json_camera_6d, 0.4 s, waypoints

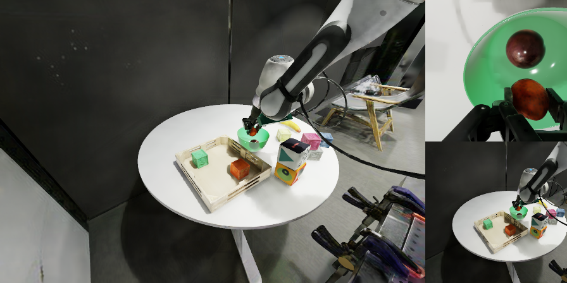R 195 -50 747, -5 61 79, -96 19 -21, 43. Camera 476, -4 -82 -57
{"arm": {"position": [0.195, -0.050, 0.747], "rotation": [0.274, 0.768, -0.579, -0.960, 0.187, -0.206], "gripper": 0.043}}

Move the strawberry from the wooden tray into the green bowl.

{"arm": {"position": [0.185, -0.033, 0.773], "rotation": [0.290, 0.781, -0.553, -0.955, 0.197, -0.222], "gripper": 0.004}}
